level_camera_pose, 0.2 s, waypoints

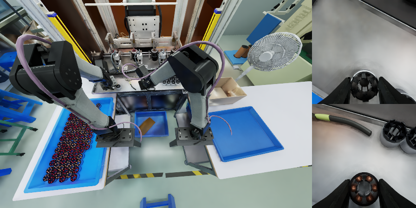R -83 532 462, -24 77 59, 92 -1 39, 34. L -348 527 446, -31 84 45, 82 0 57, 32. Camera 565, 1 88 47, 100 -1 0
R479633365476577559592499539034 L413632361469584545582500557032

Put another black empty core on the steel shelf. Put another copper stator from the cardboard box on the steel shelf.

R477635365474576560591500540028 L413632361469584545582500557027
